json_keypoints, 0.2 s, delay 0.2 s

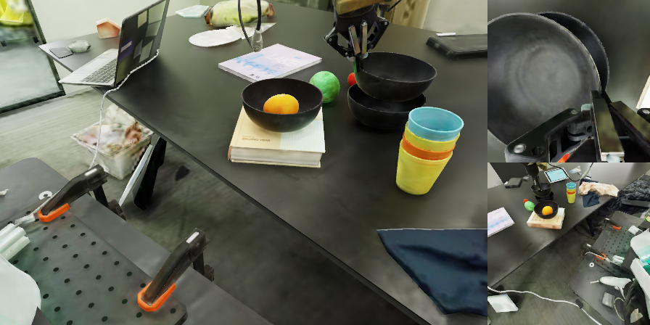R 751 -40 137, 18 -16 -97, -68 69 -24, 4. Camera 54 -310 410, 61 53 -60, 64 -77 -3
{"arm": {"points": [729.6, -20.5, 253.8, 759.4, -47.8, 140.2, 743.0, -31.2, 134.5]}}

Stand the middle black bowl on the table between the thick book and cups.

{"arm": {"points": [721.2, -19.5, 272.3, 746.0, -45.8, 157.4, 732.1, -32.0, 153.0]}}
